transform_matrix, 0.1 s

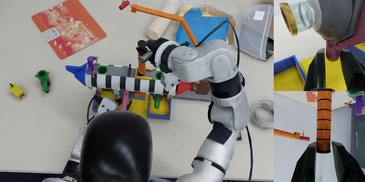R 338 -31 347, 66 55 -51, -64 77 -1, 19. L 343 14 61, 78 -61 -11, -62 -79 -2, 18. Camera -101 -28 893, 50 1 -87, 3 -100 0
right matrix: -0.389 -0.638 0.664 0.338 -0.330 0.770 0.546 -0.031 -0.860 -0.007 -0.511 0.347; gripper: 0.019
left matrix: 0.077 -0.617 0.783 0.343 -0.083 -0.787 -0.612 0.014 0.994 -0.018 -0.111 0.061; gripper: 0.018

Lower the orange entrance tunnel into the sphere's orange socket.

right matrix: -0.367 -0.629 0.686 0.336 -0.313 0.778 0.546 -0.032 -0.876 -0.014 -0.482 0.348; gripper: 0.012
left gripper: 0.015
